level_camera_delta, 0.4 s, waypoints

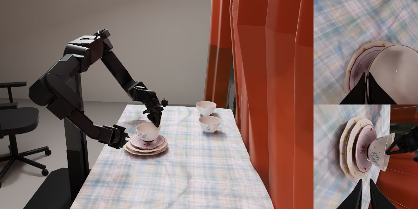R -142 695 1429, 48 48 74, 28 -88 39, 12. L 6 702 1605, 29 76 -59, -68 -27 -68, 5. Camera 813, 0 34 94, 100 0 0

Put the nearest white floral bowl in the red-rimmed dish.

R501500500500500500501 L490527496502501501495
